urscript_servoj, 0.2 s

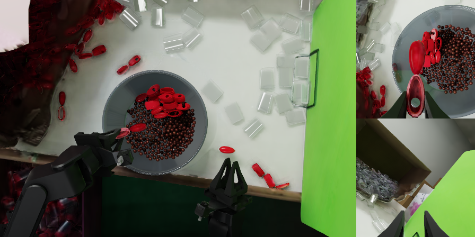R joints -16 13 36 -85 38 -41 16, 515 -144 204, 92 -7 39, -32 -71 63, 20. L joints 58 -28 -40 76 38 -49 -55, 586 115 249, 50 -50 -71, -87 -25 -43, 18. Camera 563 -22 1298, 6 0 -100, -2 -100 0
servoj([-0.2750, 0.2270, 0.6325, -1.4883, 0.6568, -0.7105, 0.2742]) # right
rq_move(204) # right
servoj([1.0173, -0.4908, -0.7029, 1.3218, 0.6564, -0.8568, -0.9670]) # left
rq_move(210) # left

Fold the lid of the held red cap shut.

servoj([-0.3019, 0.2483, 0.6446, -1.4521, 0.6909, -0.7268, 0.2088]) # right
rq_move(205) # right
servoj([1.0791, -0.4130, -0.7453, 1.2748, 0.6226, -0.8959, -0.9648]) # left
rq_move(225) # left
